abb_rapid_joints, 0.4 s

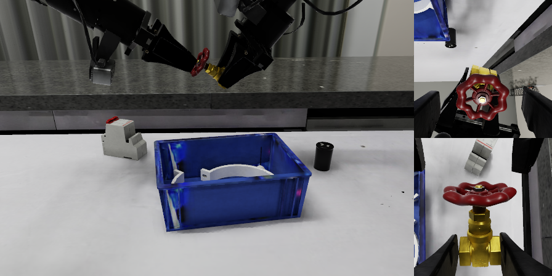R joints 18 131 -123 35 68 -88, 486 -54 159, 20 60 -78, 96 5 28, 32. L joints -13 125 -102 -64 58 -86, 472 13 188, 19 -82 -54, 98 20 4, 70. Camera -11 -19 252, 92 -1 -38, -1 -100 -1
T_ROB_R: MoveAbsJ [18.1,130.7,-122.6,35.5,67.6,-88.3], vmax, fine, tool0;
T_ROB_R: g_MoveTo 32.0;
T_ROB_L: MoveAbsJ [-12.7,125.1,-102.4,-63.7,57.8,-85.6], vmax, fine, tool0;
T_ROB_L: g_MoveTo 69.7;

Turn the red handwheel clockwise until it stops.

T_ROB_R: g_MoveTo 0.0;
T_ROB_L: MoveAbsJ [-15.4,127.9,-105.6,-63.8,54.8,-83.8], vmax, fine, tool0;
T_ROB_L: g_MoveTo 69.8;
